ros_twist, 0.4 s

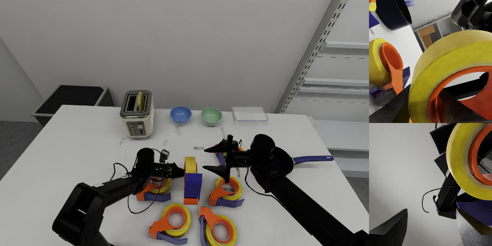R 268 -32 286, -7 100 3, -58 -2 -82, 54. L 287 27 144, -3 -100 -7, -38 -5 92, 26. Camera -65 38 802, 70 2 -72, 4 -100 2

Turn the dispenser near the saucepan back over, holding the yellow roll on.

right_twist: {linear: {x: -0.020, y: -0.003, z: 0.039}, angular: {x: 0.06, y: -0.06, z: 0.10}}
right_gripper: {position: 0.055}
left_twist: {linear: {x: 0.000, y: 0.000, z: 0.001}, angular: {x: 0.00, y: 0.00, z: 0.00}}
left_gripper: {position: 0.000}
